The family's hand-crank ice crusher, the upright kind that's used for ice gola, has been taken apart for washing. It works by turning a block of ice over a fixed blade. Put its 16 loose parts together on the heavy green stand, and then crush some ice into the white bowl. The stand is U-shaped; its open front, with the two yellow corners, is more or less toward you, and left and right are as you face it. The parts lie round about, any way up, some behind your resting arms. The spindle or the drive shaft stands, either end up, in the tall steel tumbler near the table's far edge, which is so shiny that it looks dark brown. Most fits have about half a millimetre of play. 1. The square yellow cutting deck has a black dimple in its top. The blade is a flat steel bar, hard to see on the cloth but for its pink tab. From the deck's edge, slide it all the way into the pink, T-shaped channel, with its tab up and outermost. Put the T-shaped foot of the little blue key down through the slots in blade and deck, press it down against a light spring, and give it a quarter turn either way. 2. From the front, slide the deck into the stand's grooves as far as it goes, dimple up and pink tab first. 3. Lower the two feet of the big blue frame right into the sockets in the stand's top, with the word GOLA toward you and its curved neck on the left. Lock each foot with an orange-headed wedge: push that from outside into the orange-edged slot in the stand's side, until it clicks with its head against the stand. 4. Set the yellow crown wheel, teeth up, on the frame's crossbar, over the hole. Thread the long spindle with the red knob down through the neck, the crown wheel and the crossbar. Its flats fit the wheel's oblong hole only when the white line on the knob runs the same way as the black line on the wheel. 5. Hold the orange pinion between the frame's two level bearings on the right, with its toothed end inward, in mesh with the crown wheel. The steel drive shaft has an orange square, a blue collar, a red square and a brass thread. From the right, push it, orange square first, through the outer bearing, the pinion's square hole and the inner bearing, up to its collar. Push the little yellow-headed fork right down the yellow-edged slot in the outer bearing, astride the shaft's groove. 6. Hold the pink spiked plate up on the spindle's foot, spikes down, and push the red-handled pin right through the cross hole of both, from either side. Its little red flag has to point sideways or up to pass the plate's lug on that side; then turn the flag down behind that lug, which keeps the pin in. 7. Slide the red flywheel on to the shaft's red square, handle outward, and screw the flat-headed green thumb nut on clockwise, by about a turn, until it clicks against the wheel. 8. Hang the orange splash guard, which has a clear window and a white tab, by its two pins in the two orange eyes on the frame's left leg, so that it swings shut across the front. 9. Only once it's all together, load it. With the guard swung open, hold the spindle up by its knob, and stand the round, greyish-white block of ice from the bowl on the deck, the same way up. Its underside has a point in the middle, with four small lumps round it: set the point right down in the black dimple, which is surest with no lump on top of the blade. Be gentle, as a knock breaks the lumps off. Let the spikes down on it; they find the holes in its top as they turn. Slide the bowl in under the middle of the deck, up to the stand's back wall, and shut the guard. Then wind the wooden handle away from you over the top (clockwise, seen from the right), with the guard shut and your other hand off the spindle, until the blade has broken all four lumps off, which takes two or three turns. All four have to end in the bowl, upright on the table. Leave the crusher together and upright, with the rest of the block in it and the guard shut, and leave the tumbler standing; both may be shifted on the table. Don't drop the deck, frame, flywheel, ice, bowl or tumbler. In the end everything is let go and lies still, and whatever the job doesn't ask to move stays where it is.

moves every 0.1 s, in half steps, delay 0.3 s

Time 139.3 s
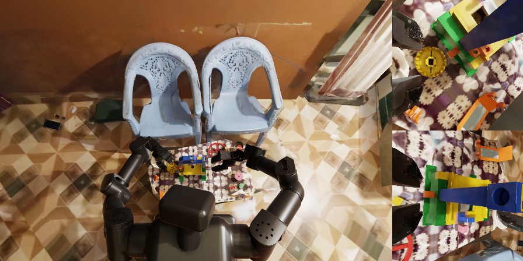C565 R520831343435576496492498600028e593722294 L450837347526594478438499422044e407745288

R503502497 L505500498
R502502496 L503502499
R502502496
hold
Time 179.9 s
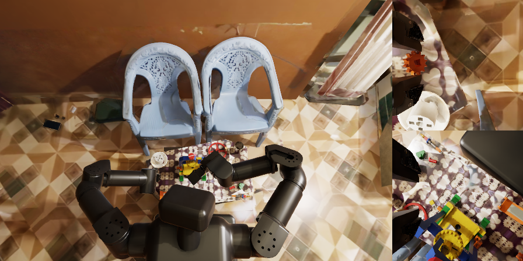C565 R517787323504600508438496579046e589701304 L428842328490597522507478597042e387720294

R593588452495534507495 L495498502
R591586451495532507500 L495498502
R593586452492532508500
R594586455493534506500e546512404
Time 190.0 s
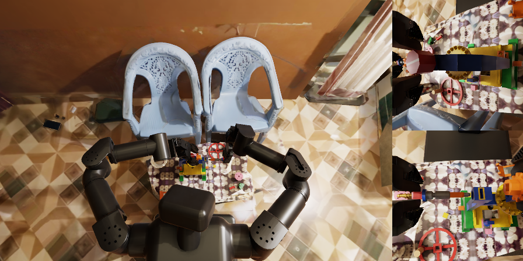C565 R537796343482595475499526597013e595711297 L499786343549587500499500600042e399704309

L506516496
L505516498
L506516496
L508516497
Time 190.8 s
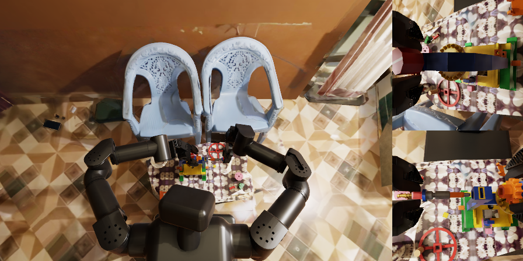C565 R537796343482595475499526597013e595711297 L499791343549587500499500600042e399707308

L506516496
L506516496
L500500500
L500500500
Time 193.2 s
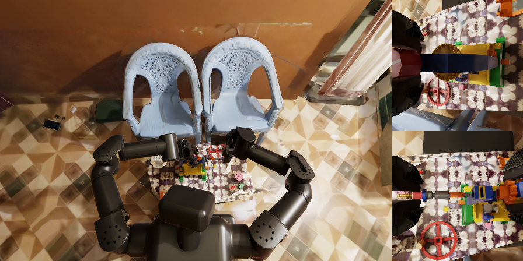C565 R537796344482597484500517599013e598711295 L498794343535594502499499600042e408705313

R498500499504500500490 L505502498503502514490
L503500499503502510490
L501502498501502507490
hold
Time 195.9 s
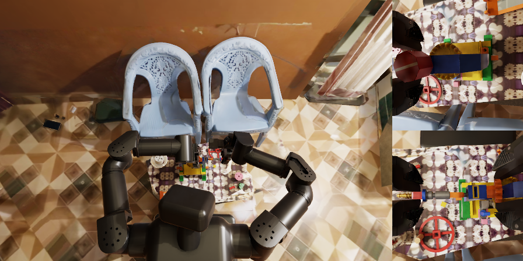C565 R534796343483598492500508600013e599712293 L499796342519598508502492600042e421702317

hold
L499502502
R499500497 L497502501
R497500497502500501490 L497504503
R495500496 L497504503503500499490
R498500495 L496504500
R499500497502498501490 L496504498e497490501
L496504498e501488503
L495502502
L496502500
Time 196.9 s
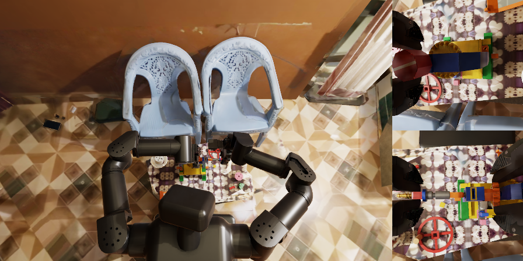C565 R533796342482598492500508600013e599712293 L499796343519598509502490599042e421702317

hold
hold
R496500500
R489500500 L497502497
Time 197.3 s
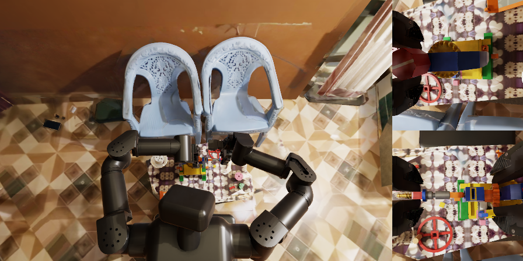C565 R533796342482598493499507600013e599712293 L499796343520598509502490600042e421700317

R487500499 L497502497
R487500499 L497502497
R486500498 L497502497
R484500498 L498502495
R486500498 L498502495
R487498499 L497502497
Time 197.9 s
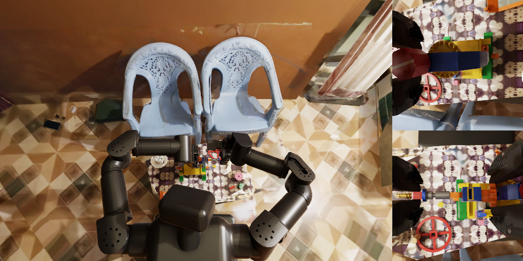C565 R531796342482598493500507600013e598713294 L499796343519598510502490599042e421700317

R486498498 L497502497
R486500498 L497504497e504490502
R485500500 L497504497e504490502
R486500498 L497502497
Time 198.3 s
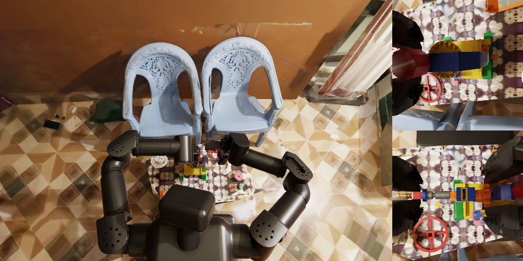C565 R529796342482598493499507600013e597713295 L499796343519598510502490599042e421700317

R487500499 L497502497
R487500499 L497504497
R487500499 L497504497
R500500500 L500500500
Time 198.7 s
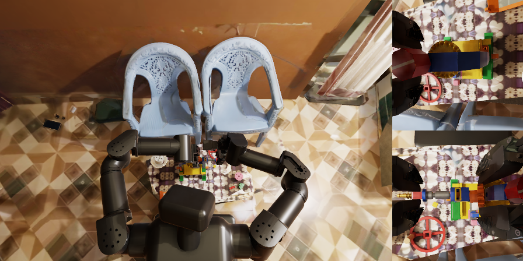C565 R526796342482598493499507600013e595714296 L499796343520598510501490599042e421699317

hold
hold
hold
hold
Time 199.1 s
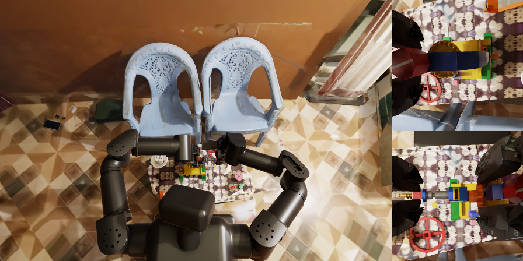C565 R526796342482598493500507600013e594714297 L499796343520598509501490600042e421699317

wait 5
L501500498501500503490
L500502496
L502502494498500504490
L502502494
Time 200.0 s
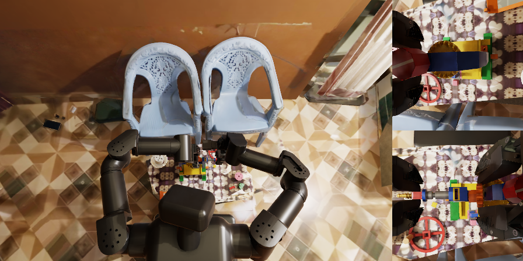C565 R526796342482598493499507600013e595714297 L499796343519598509502490600042e421699318

L502500494
L500500496499500502490
L500500496
hold
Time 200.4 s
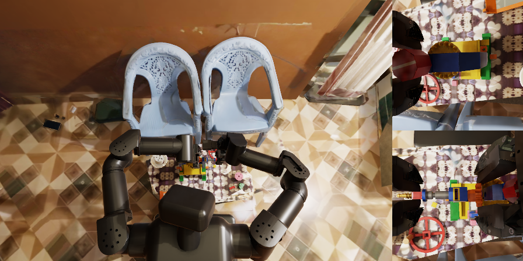C565 R526796342482598493499507600013e595714297 L499797342517598509502490599042e423699318

hold
hold
hold
hold
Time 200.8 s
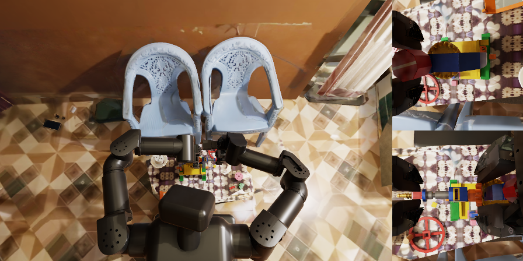C565 R526796342482598493499507600013e594714297 L499797342516598510502490599042e423699318

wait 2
R498500499494502498490
R498500499490502498490
R497498501487500499490
R497498501487500501490
R495500502491500501490
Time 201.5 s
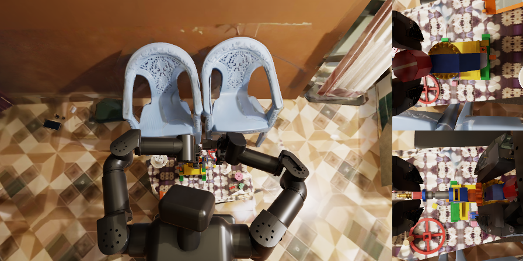C565 R526796342483598490500510600013e594714297 L499796342516598509502490600042e423699318

R492500503
R491498501
R491498501
R493498501
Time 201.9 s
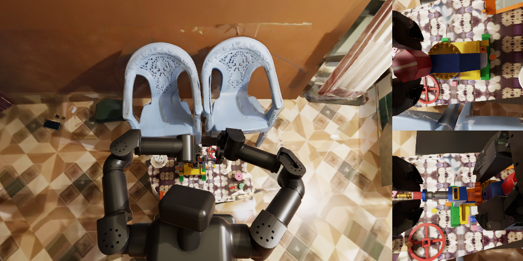C565 R525796342483597483500517599013e591713300 L499796342516598509502490600042e423699318

R493498501
R495498502
R496498500
R500500500
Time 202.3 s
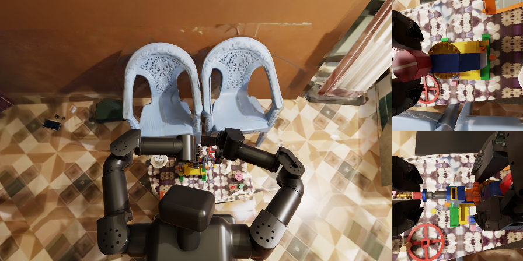C565 R525796342483597483500517598013e591713300 L499797342516598509502490599042e423699318

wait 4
L501500498500500500514
L501500498500500500508
L501502498498502499506
hold
L500500506
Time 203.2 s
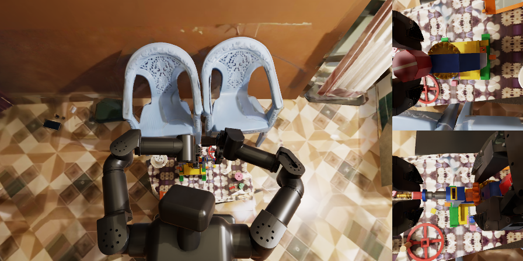C565 R525796342483597483500517599013e591713300 L499797341516598509502491600048e424699318

L497498507
L497498507
R498500499 L500500506
R496500500 L500500506
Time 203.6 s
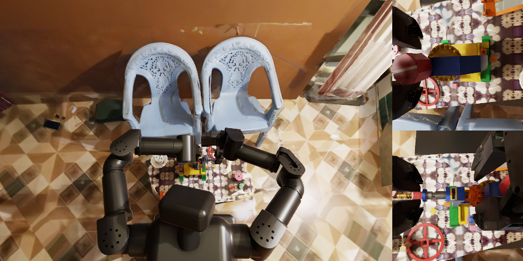C565 R525796342483597483500517599013e591713300 L499797341516598508503492600049e424698318

R496502500 L500498506
R494502500 L500498506
L500500506
L500500506
L500498506
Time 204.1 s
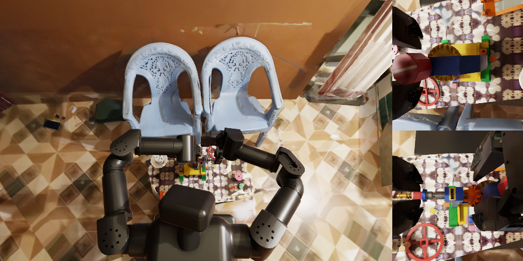C565 R524796342482597483500517599013e590713300 L499797341516598508503492600049e424698318

L500498506
L500500506
L500500506
L500498506
L500498506
L500498506
L500500506
L500500506
L498500504
L498498504
L500498504
L500498504
L498500504
L498500504
L500498504
L500498504
L498498504
L498500504
L498500504
L498498504
L498498504
L498500504
L494488504502498501508
L490478504502498501508
R500500500497500501490 L478446506501498498507
L466418510
R500500500493500501490 L466412514
